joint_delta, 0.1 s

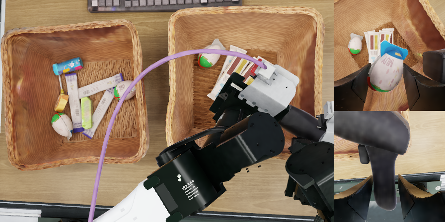R joints 35 72 81 -79 15 37, 205 -192 236, 40 -3 -92, -7 -100 0, 40. L joints -57 109 103 -34 -20 -14, 333 -94 232, 67 -42 -61, -53 -85 0, 50. Camera 286 -11 855, 3 11 -99, 2 -99 -11

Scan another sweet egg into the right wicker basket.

R500500500500500500460 L512532490548490501494
